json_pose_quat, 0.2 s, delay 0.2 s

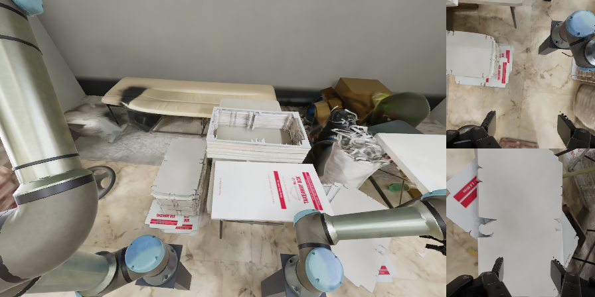R 199 -982 -10, 39 42 -82, 56 60 57, 60. L 228 582 625, 0 0 -100, -100 -7 0, 75. Camera -124 37 912, 69 4 -72, 7 -100 2
{"right": {"position": [0.199, -0.982, -0.010], "rotation": [0.109, 0.351, 0.887, 0.278], "gripper": 0.060}, "left": {"position": [0.228, 0.582, 0.625], "rotation": [0.001, -0.731, 0.682, 0.001], "gripper": 0.075}}

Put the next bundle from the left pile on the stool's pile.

{"done": true}
